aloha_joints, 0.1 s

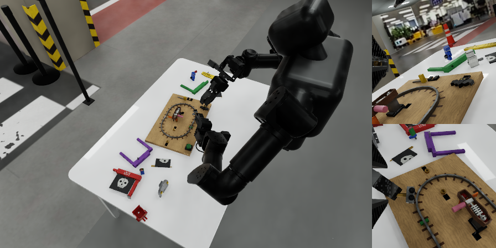R joints -13 -44 32 -126 -133 17 -62, 384 -27 227, 36 55 -76, -29 -71 -65, 37. L joints -34 55 -89 -110 -66 22 4, 396 6 158, 62 -72 -30, 8 45 -89, 6. Camera 49 745 1082, 31 -55 -78, -87 -50 0
[-0.597, 0.958, -1.548, -1.920, -1.160, 0.375, 0.065, 0.06, -0.226, -0.767, 0.562, -2.195, -2.315, 0.288, -1.080, 0.37]

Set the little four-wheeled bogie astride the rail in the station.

[-0.588, 0.941, -1.516, -1.962, -1.027, 0.386, -0.032, 0.00, -0.215, -0.835, 0.552, -2.216, -2.303, 0.353, -1.054, 0.37]
